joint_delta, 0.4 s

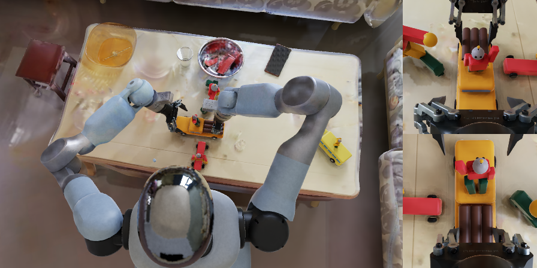R joints -126 -68 60 100 84 -25 -16, 434 -107 49, 3 16 -99, 99 -16 0, 57. L joints 7 -53 33 -87 -7 28 70, 455 18 62, -9 -52 -85, -99 17 0, 103. Camera -12 -42 1298, 31 -1 -95, -2 -100 0

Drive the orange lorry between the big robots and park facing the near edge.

R502499498499501498500494 L499501501499500500500500
